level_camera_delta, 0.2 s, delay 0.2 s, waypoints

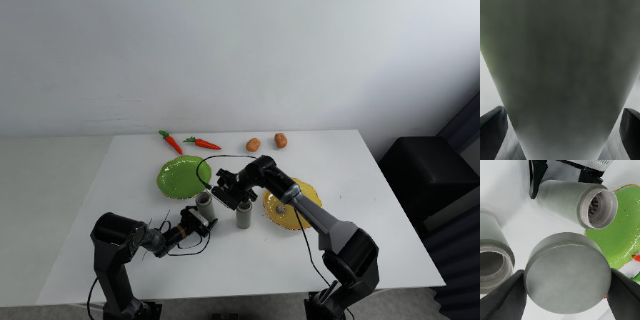R -35 620 378, -39 88 26, -79 -47 39, 60. L -131 822 391, 61 39 68, 74 0 -67, 86. Camera 854, 0 77 64, 100 0 0

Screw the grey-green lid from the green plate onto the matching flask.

R500501501500501499460 L499495504502499499459
